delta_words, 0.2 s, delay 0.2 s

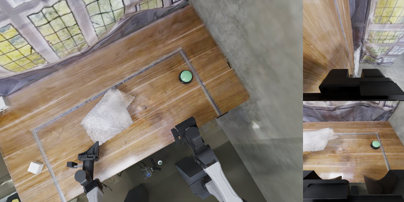R 157 1180 65, -36 70 62, 87 2 49, 74. L -285 1265 -6, -3 19 98, -2 -98 19, 6. Camera 1389, 0 98 18, 100 0 0

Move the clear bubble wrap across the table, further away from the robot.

R right 0 tipaway 0 L left 64 down 12 away 27 tipnear 1 ccw 10 close 6
